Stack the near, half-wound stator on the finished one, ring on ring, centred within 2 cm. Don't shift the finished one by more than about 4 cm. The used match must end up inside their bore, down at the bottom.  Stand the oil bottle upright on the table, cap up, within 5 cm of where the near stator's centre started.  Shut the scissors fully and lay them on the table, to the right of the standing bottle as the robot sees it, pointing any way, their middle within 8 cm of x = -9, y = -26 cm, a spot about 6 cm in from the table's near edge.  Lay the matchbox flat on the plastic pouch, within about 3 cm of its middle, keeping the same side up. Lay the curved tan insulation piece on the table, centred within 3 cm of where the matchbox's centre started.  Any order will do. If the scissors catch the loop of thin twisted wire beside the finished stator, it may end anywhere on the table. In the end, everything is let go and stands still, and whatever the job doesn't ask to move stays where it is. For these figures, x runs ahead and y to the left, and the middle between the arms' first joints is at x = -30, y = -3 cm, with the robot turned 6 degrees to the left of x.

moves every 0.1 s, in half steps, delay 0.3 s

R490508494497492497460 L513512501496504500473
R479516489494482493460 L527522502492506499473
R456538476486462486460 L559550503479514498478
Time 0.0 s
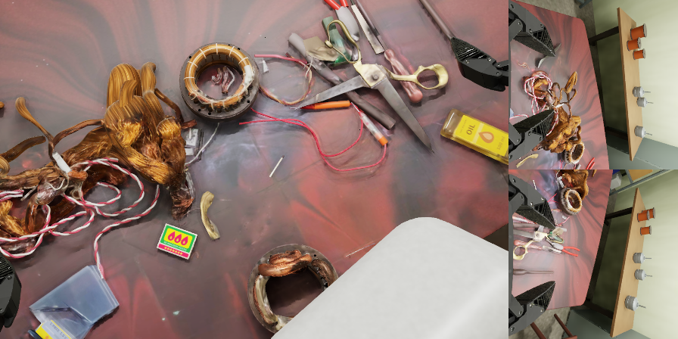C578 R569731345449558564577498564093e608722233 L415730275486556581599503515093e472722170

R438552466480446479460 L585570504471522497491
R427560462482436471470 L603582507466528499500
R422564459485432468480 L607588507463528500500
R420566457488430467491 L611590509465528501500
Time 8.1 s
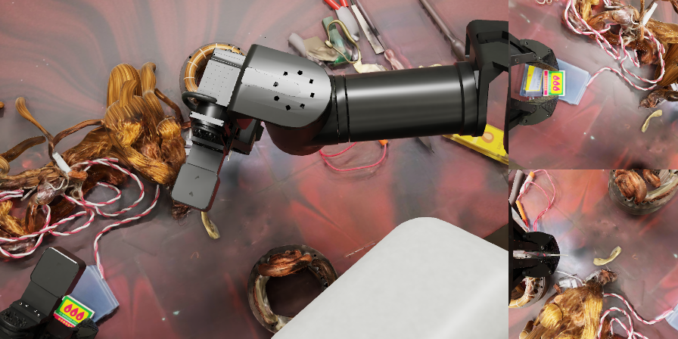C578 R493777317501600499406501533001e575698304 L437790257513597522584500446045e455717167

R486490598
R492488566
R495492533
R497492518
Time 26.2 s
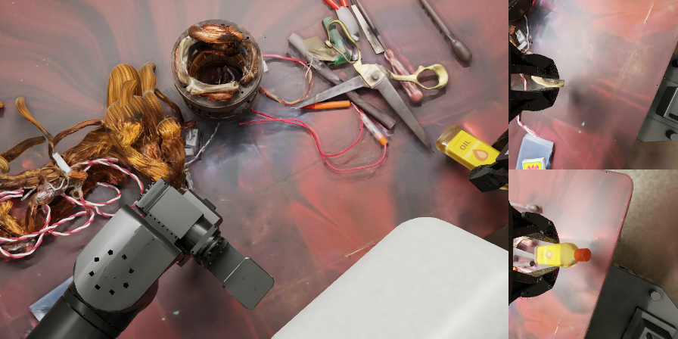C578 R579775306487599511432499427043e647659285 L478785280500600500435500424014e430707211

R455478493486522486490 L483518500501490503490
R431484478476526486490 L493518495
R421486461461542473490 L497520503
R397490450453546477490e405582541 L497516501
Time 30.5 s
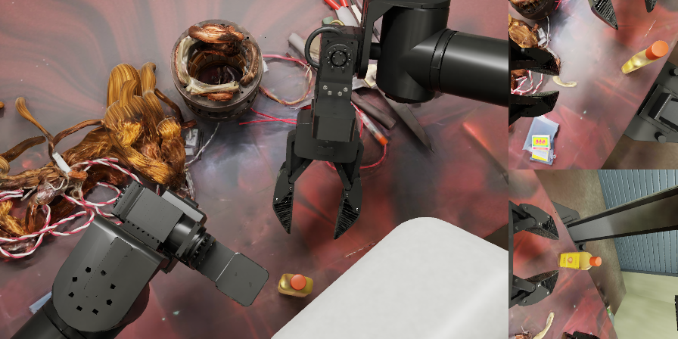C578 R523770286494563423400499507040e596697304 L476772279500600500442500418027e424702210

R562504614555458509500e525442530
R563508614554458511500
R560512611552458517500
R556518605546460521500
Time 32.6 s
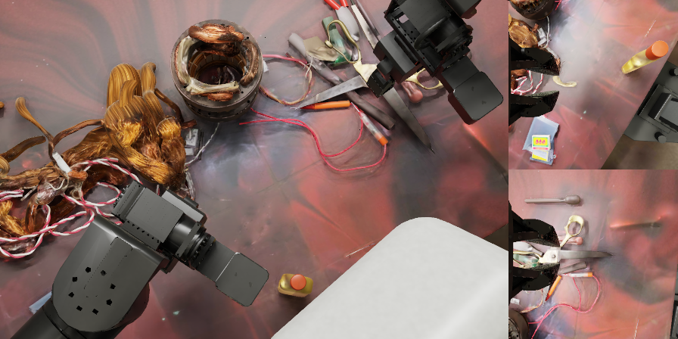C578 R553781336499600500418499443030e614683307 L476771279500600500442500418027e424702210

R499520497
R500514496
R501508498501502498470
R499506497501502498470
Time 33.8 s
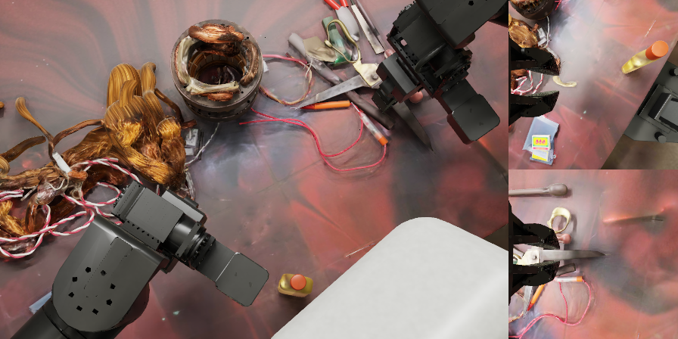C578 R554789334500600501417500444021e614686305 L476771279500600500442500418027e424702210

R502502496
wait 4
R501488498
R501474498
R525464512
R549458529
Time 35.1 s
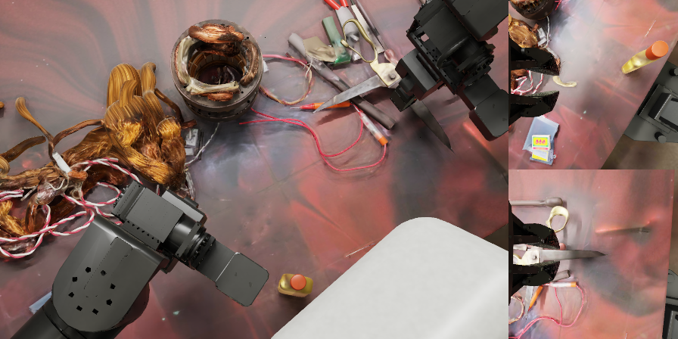C578 R563783333501600500415501447021e623681302 L476771279500600500442500418027e424702210

R541502385496520498490
R542506386496518498490
R537516405498512499490
R531524424499508497490
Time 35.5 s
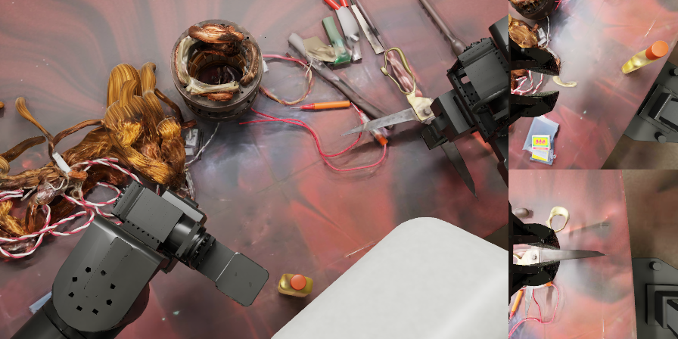C578 R572782311501600498408500461021e637675293 L476771279500600500442500418027e424702210

R524532452
R519536469
R510528491
R502520501
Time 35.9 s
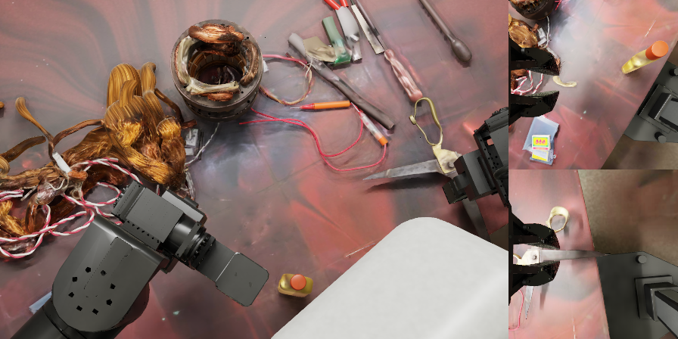C578 R579787294502600496405501468021e643671287 L476771279500600500442500418027e424702210

R497508507502500501514
R497502507502500501514e502508494
R497500507502502501512e503506493
R496498509502502501505
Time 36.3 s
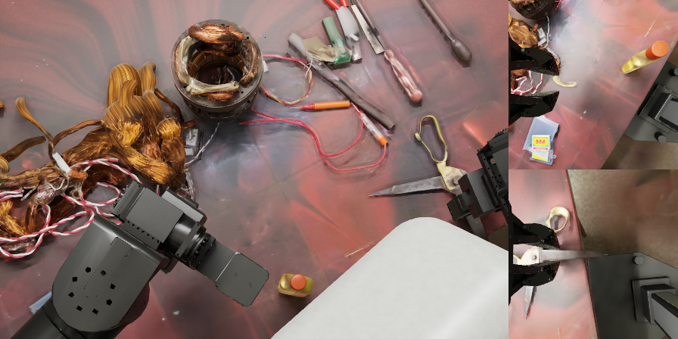C578 R580792292502600496405501468021e643673286 L476771279500600500442500418027e424702210

R498498510
R497498512
R500498506
R498498506
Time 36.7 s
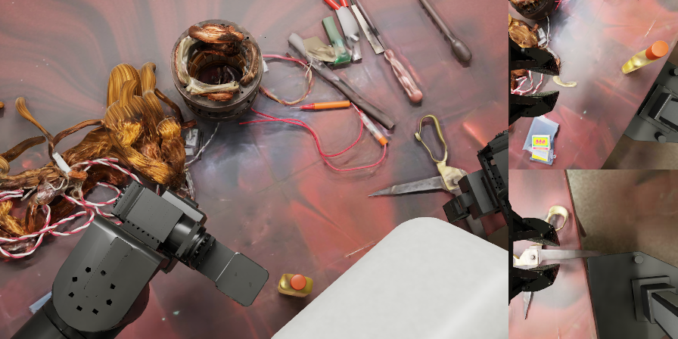C578 R580792292502600496405500468032e644673286 L476771279500600500442500418027e424702210

hold
hold
hold
hold
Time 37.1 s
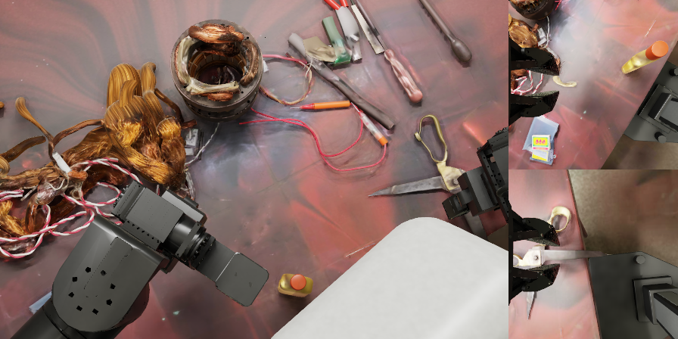C578 R580792293502600497405501469032e644673286 L476771279500600500442500418027e424702210

R499488502500502500500
R499476502500506500500
R494478515502532501540
R488486523504554502540
R490498520503564499540
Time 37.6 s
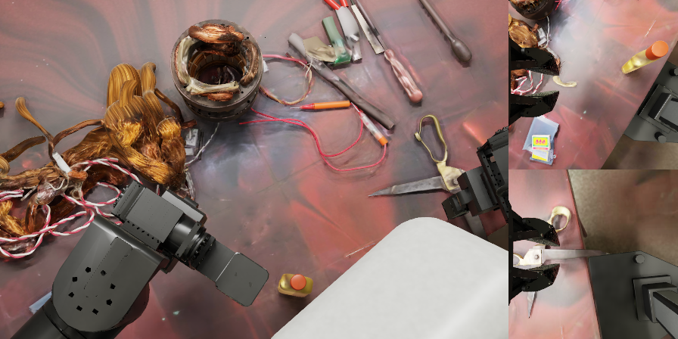C578 R580790293502600496404500470032e644673285 L476771279500600500442500418027e424702210

R491508518503568499532
R488516514502566501521
R487520510502562501511
R489526506502544501500
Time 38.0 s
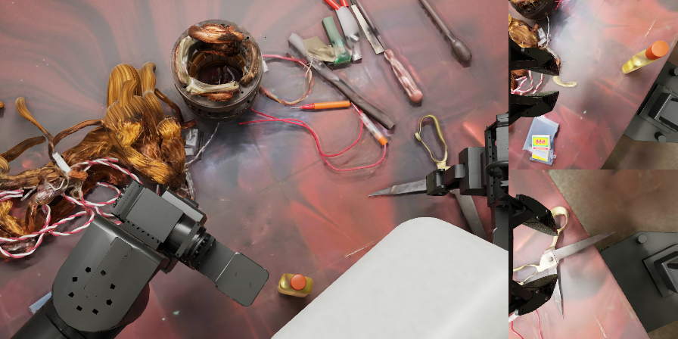C578 R577789299500600500401500517080e645673284 L476771279500600500442500418027e424702210

R489530500499526502500
R498532499500512500500
R502530501
R497514490500502500490
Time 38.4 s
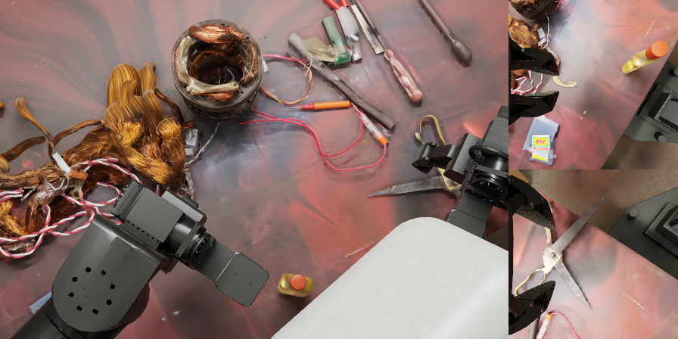C578 R575794301500600500413500549092e643678284 L476771279500600500442500418027e424702210

R493498480498500499490
R489492478498500499482
R490492481500500500486
R493494480499498502480
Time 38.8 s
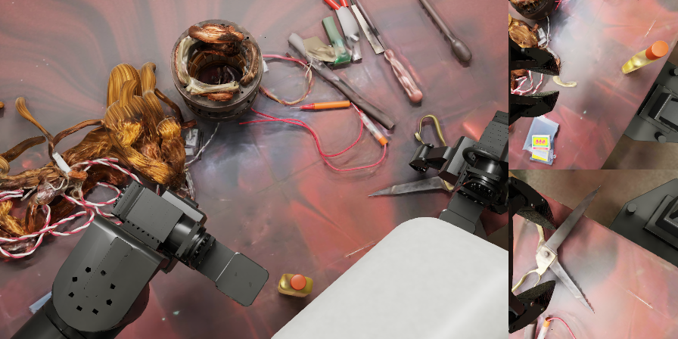C578 R575796300500600501414500551086e642681283 L476771279500600500442500418027e424702210

R493494480497500501485
R498494484498500499477e502506490
R498494484498500499483
R495494487500500500474
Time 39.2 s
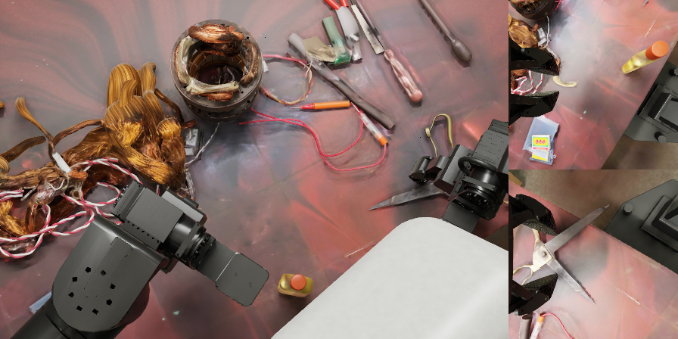C578 R572795297499600501414499551066e642681282 L476771279500600500442500418027e424702210

R495496491500500500481
R495496491500500500472
R497498490500500500480
R499500493500500500479
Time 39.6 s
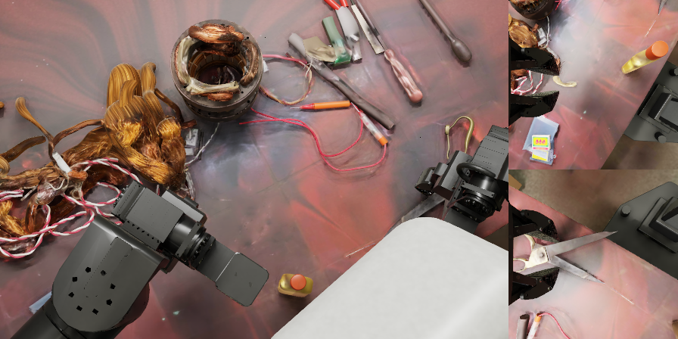C578 R572793295500600501414499551039e643682281 L476771279500600500442500418027e424702210

R500500496498500499487
R500500496498500499488
R499500497500500500488
R501502498500500500489
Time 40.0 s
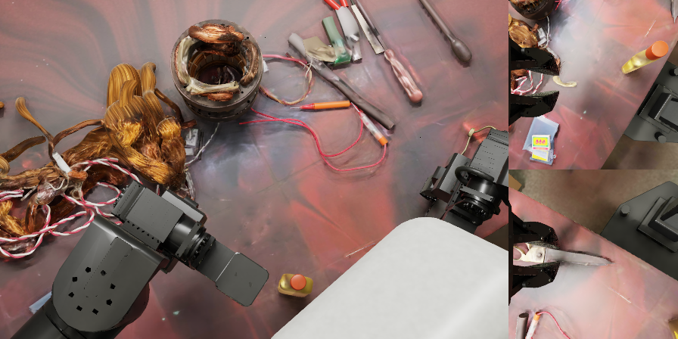C578 R571793294500600501414500551024e643682281 L476771279500600500442500418027e424702210

hold
R501502498500500500515
R501502498500500500515
R501484498500500500512
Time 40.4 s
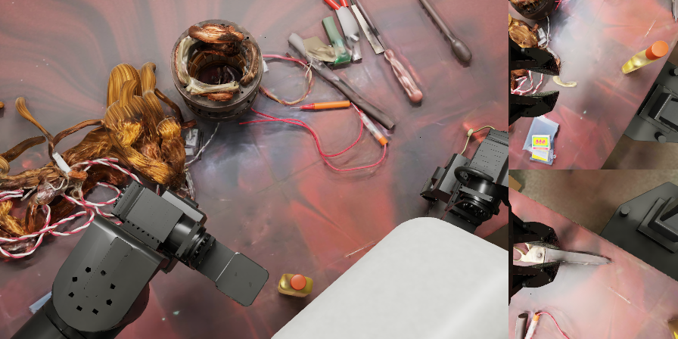C578 R571793294500600501414500551024e642682281 L476771279500600500442500418027e424702210

R502466501500500500505
R500432504
R501406509
R495420511
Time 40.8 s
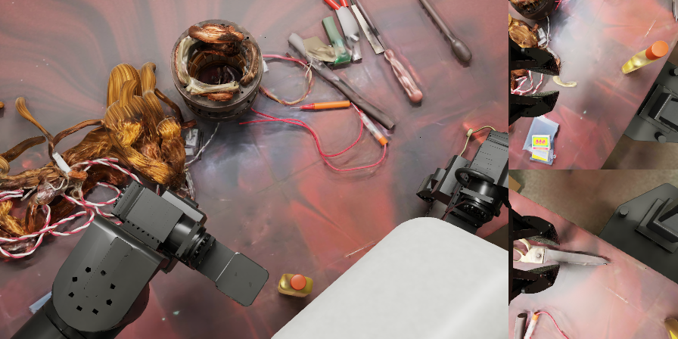C578 R571790293500600500414500551037e643680282 L476771279500600500442500418027e424702210

R498446510
R500472506
R499488508
R500496506
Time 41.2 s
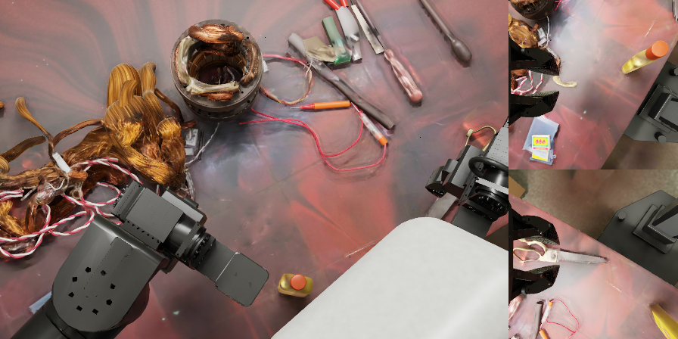C578 R571776293500600499414500551037e646673283 L476771279500600500442500418027e424702210

R500498506
R500498506
R500498506
R500498504
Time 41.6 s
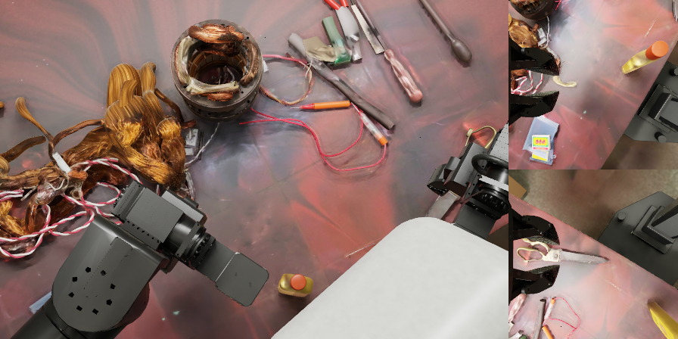C578 R571775293500600500414500551037e646671283 L476771279500600500442500418027e424702210

hold
hold
hold
hold
hold
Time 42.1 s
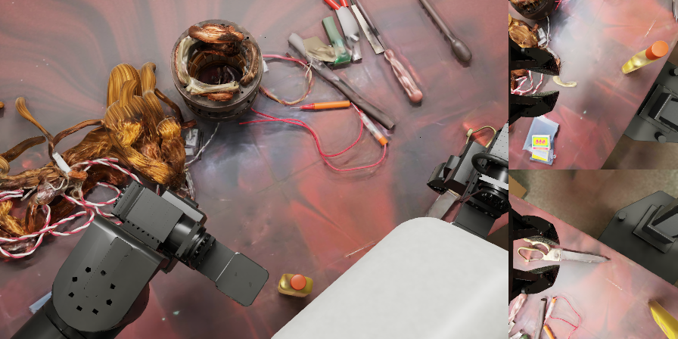C578 R571775294500600500414500551037e646671283 L476771279500600500442500418027e424702210

hold
hold
hold
hold
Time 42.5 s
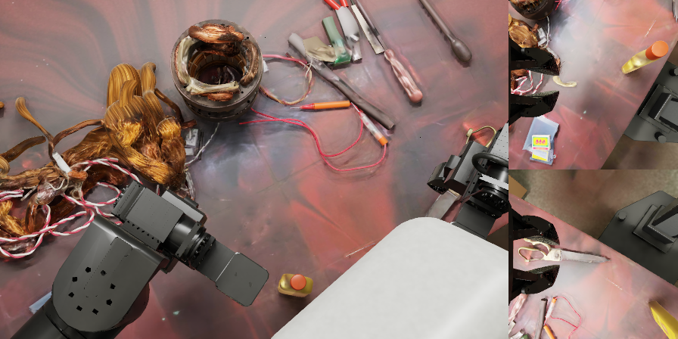C578 R571774294500600500414500551037e646671283 L476771279500600500442500418027e424702210

hold
hold
hold
hold
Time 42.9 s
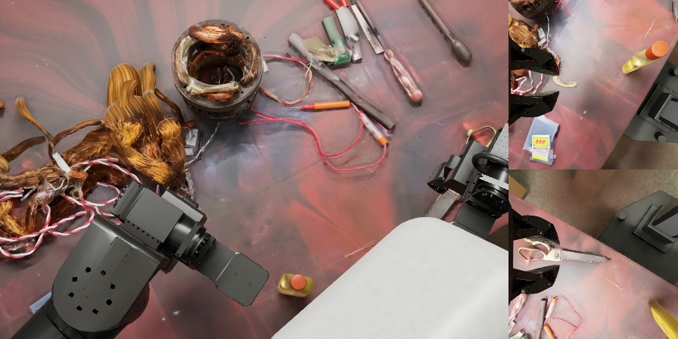C578 R571774294500600500414500551037e646671283 L476771279500600500442500418027e424702210

done
